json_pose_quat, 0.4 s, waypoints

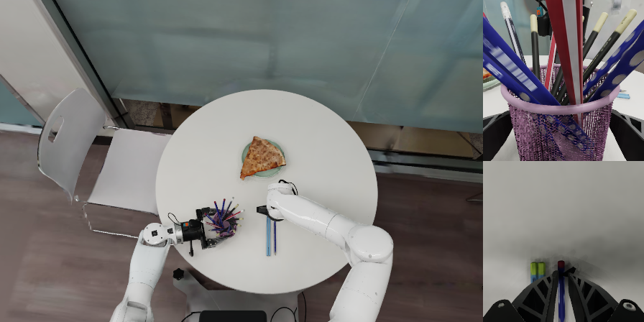R 468 -129 18, 14 -1 -99, -3 -100 0, 14. L 416 64 52, 23 -96 -16, -97 -24 0, 86. Camera 43 -29 1296, 46 2 -89, 1 -100 -2
{"right": {"position": [0.468, -0.129, 0.018], "rotation": [0.003, 0.998, -0.016, 0.068], "gripper": 0.014}, "left": {"position": [0.416, 0.064, 0.052], "rotation": [0.400, 0.599, -0.470, 0.509], "gripper": 0.086}}

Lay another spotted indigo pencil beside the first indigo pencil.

{"right": {"position": [0.411, -0.075, 0.151], "rotation": [-0.081, 0.970, 0.187, 0.136], "gripper": 0.019}, "left": {"rotation": [0.400, 0.599, -0.471, 0.509], "gripper": 0.046}}
